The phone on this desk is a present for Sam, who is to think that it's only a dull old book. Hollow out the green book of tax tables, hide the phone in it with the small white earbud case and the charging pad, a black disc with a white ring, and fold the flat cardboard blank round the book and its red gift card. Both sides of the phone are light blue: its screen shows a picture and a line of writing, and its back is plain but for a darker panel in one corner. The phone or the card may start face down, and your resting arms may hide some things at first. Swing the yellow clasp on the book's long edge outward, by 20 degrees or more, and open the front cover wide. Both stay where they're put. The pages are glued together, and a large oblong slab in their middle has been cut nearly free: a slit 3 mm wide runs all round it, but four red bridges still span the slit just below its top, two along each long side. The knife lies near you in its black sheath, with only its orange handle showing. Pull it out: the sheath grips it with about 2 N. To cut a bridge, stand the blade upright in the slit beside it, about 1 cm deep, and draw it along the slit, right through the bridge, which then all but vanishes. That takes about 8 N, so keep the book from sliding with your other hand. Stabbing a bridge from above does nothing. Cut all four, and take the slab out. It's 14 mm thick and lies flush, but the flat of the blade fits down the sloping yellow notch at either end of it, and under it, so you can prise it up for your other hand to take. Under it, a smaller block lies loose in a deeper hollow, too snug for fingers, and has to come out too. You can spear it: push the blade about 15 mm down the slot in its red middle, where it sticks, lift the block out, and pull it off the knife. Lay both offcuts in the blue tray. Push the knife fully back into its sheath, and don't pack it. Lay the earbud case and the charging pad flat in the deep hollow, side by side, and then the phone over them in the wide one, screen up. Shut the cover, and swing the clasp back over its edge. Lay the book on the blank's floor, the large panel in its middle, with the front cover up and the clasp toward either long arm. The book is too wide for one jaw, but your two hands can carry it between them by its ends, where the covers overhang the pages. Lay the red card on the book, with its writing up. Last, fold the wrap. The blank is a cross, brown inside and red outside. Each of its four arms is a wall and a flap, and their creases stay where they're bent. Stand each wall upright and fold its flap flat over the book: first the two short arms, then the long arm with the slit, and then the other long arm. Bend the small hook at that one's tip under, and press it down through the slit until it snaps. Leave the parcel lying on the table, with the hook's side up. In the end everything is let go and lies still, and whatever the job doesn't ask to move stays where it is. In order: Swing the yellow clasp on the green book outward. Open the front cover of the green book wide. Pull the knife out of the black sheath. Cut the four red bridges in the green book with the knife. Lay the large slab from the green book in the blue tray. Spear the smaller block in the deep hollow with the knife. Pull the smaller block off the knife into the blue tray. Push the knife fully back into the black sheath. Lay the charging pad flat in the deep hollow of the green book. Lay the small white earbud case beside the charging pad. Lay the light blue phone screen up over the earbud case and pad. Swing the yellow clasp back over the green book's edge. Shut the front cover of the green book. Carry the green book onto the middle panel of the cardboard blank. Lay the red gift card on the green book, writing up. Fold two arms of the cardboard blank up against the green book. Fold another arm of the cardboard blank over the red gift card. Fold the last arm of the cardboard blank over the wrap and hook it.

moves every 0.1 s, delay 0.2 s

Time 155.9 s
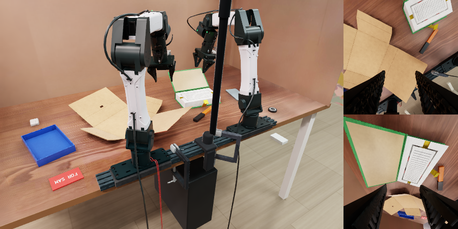C530 R536600538475597503556517419058 L496591479512597522598491485058

R506500446488486505494 L537512499501517497494
R506499445488486505500 L537514499500517497500
R506499445487486504494 L537515499499517497495
R505499445487486504494 L537515499500517497495
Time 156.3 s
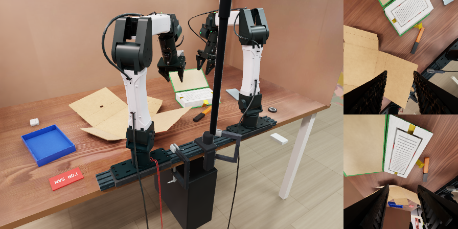C530 R538598522471595487566510426051 L509592479519595523593489466051

R505500447487487505500 L537514499500517497500
R504506447488487505495 L537519501500517497495
R503513447488486505495 L537525503500517497495
R502513458490489503500 L527522502500513498500
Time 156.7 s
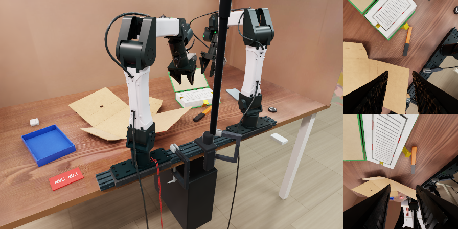C530 R541597510469592475573506432044 L519595480524595521587488452046

R501523469492493502500 L519530500498509499500
R501532478494495501500 L515537503498506499500
R502537480494496500500 L513543504497505500500
R503526481494497500500 L508534499496504500500
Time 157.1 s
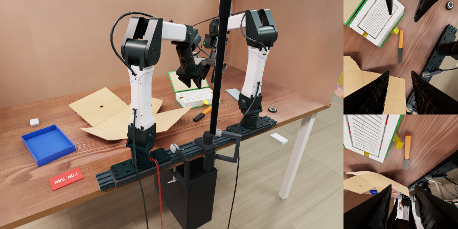C530 R541603503469589468578505438042 L527602483528593522582488444044

R503524483494498499500 L506528498497503500500
R502524486495499499500 L507523500499503499500
R502525486494499499500 L506526499498503499500
R503524485493499498500 L504526497497502500500
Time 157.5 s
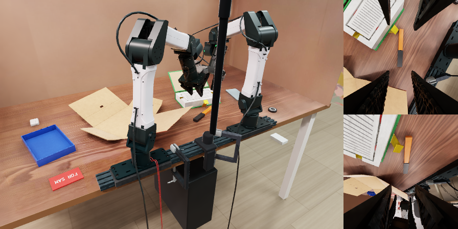C530 R541610502468589468579506439042 L529610485529594521581488443044

R503522484493499498500 L504523497497502500500
R503520484493499498500 L504519497497502500500
R503518484493499498500 L504518497497502500500
R503518485493499498500 L503517497498502500500
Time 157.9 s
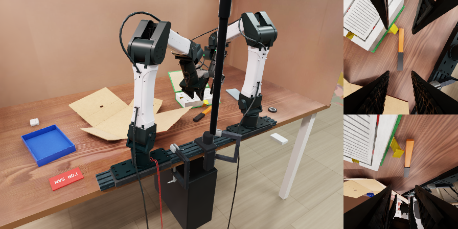C530 R541615502468589468579506439042 L530616486528594520581488442044

R503518485493499498500 L503517497
R504518484493499498500 L503517497
R504515484494499498500 L502515496497502500500
R504512484494499498500 L501513495497502500500
